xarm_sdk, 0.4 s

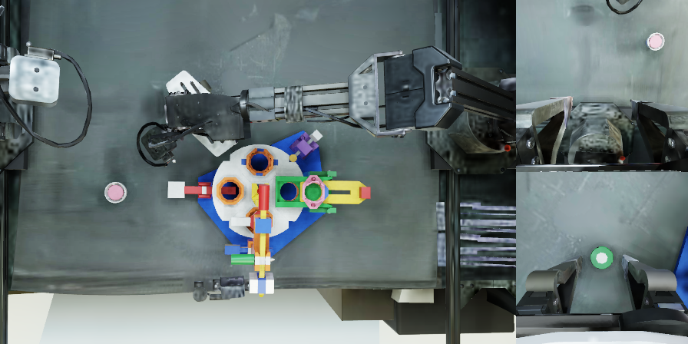R 17 28 13, 15 -20 -97, -82 -57 -1, 51. L -11 292 249, -1 -12 -99, -100 -1 1, 59. Camera -122 0 852, 3 -6 -100, 0 -100 6
right.set_servo_cartesian([17.3, 27.9, 13.0, -179.5, -14.5, -55.6])
right.set_gripper_position(682)
left.set_servo_cartesian([-10.8, 292.4, 249.3, 179.3, -6.6, -89.5])
left.set_gripper_position(793)

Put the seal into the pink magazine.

right.set_servo_cartesian([18.6, 27.9, 12.0, -179.5, -15.1, -55.3])
right.set_gripper_position(0)
left.set_servo_cartesian([-8.6, 289.1, 240.4, 179.9, -4.6, -89.6])
left.set_gripper_position(795)
